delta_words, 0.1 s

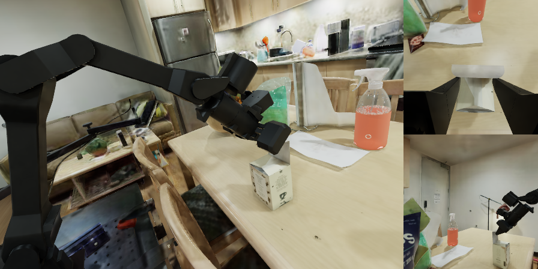R 116 239 441, 60 75 27, 41 0 -91, 50. Camera 408, -9 38 92, 97 23 0

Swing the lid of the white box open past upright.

R right 14 up 3 away 6 tipaway 0 open 1
